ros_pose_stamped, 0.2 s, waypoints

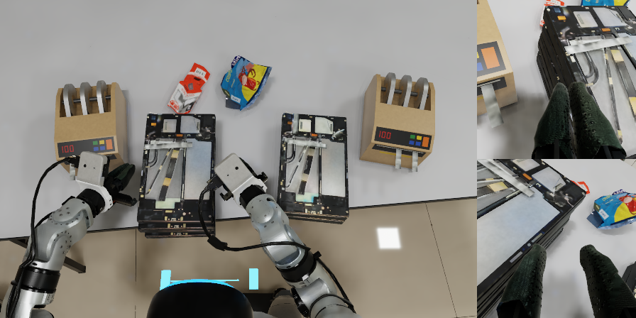R 350 0 142, 79 41 -45, 56 -79 25, 28. L 346 205 136, 77 -38 -52, -33 -92 19, 0. Camera 13 -7 944, 40 -2 -92, -2 -100 1
right_pose: {position: {x: 0.3496, y: 0.0001, z: 0.1423}, orientation: {x: -0.791, y: -0.319, z: -0.520, w: 0.050}}
right_gripper: {position: 0.0278}
left_pose: {position: {x: 0.3459, y: 0.2048, z: 0.1359}, orientation: {x: 0.865, y: -0.101, z: 0.463, w: 0.166}}
left_gripper: {position: 0.0000}

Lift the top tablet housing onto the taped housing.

right_pose: {position: {x: 0.3498, y: 0.0003, z: 0.1426}, orientation: {x: -0.790, y: -0.319, z: -0.521, w: 0.049}}
right_gripper: {position: 0.0284}
left_pose: {position: {x: 0.3460, y: 0.2049, z: 0.1360}, orientation: {x: 0.864, y: -0.101, z: 0.464, w: 0.167}}
